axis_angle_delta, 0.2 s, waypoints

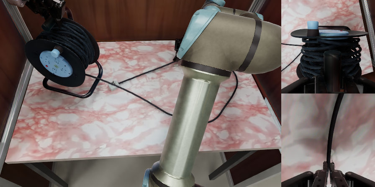R 688 -337 43, -20 42 -89, -90 -44 0, 6. L 561 146 362, 18 -7 -98, 34 94 0, 30. Camera -29 -83 779, 57 -7 -82, -7 -100 3

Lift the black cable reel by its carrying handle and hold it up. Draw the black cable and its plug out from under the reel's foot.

right position: 3.6 -9.1 -0.6; rotation: 0.02 0.25 0.97 1.4; gripper: 0.0
left position: 0.0 0.0 0.6; rotation: 0.10 -0.99 0.02 0.9; gripper: 0.0
